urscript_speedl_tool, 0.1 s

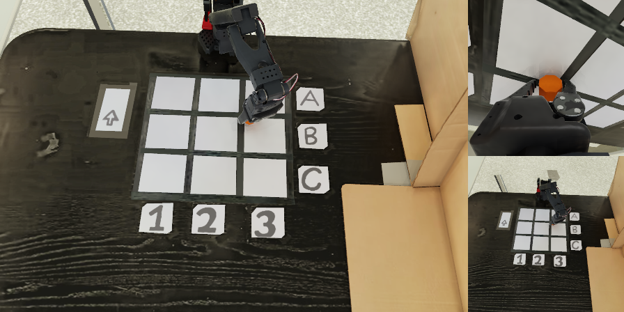R 67 790 578, -12 93 34, -93 2 -38, 36. Camera 803, 3 85 52, 100 -3 0

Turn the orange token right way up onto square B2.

speedl(in_tool([0.002, -0.006, 0.001, 0.00, 0.00, 0.00]), a=5)
rq_move(222)
